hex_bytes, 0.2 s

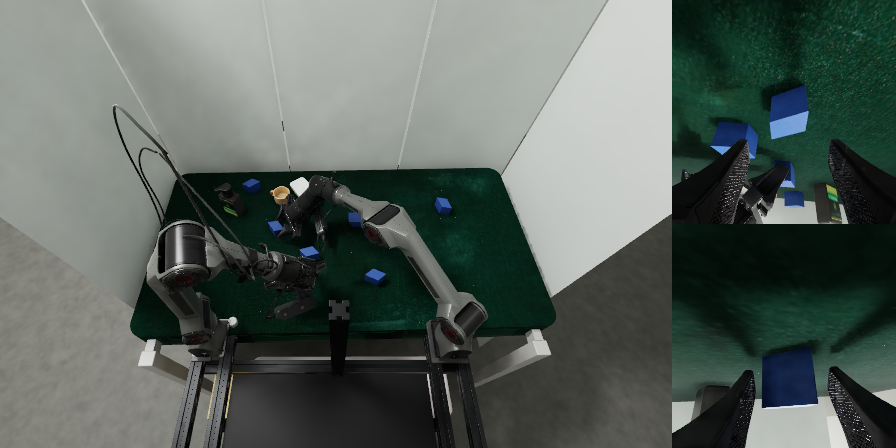R -178 913 598, -63 76 -13, 20 -1 -98, 57. L -113 852 396, -16 91 40, -92 1 -38, 61. Camera 941, 0 83 56, 100 0 0

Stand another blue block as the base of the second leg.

80D8038368008008007C3800800800800800800652
